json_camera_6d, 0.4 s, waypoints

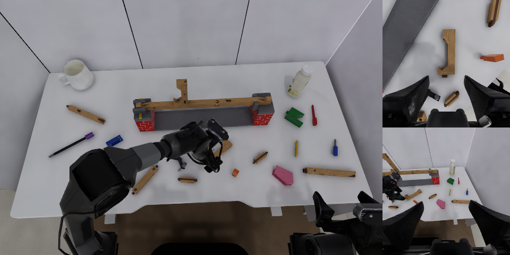R 346 164 565, -1 -55 84, 100 0 1, 100. L 43 96 814, 15 33 93, 64 69 -35, 77. Camera 834, -2 -44 -90
{"right": {"position": [0.346, 0.164, 0.565], "rotation": [0.002, -0.836, -0.549, 1.000, -0.004, 0.009], "gripper": 0.100}, "left": {"position": [0.043, 0.096, 0.814], "rotation": [0.756, -0.645, 0.109, 0.637, 0.688, -0.347], "gripper": 0.077}}

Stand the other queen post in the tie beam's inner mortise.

{"right": {"position": [0.346, 0.163, 0.565], "rotation": [0.002, -0.836, -0.549, 1.000, -0.004, 0.009], "gripper": 0.100}, "left": {"position": [0.049, 0.110, 0.855], "rotation": [0.757, -0.644, 0.111, 0.638, 0.690, -0.343], "gripper": 0.064}}
